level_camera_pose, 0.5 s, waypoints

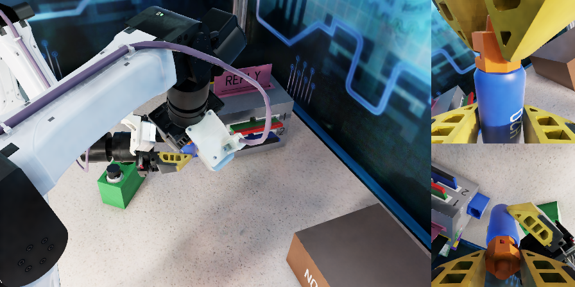R -37 410 477, -6 90 44, -71 27 -65, 26. L -40 469 504, 100 -2 2, 3 45 -89, 34. Camera 658, 2 67 74, 100 -3 0
R491602369494590544429527435026 L490617376600498502503545411034

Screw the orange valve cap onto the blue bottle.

R491604370493589545429527435000 L490619376600500502502547412054
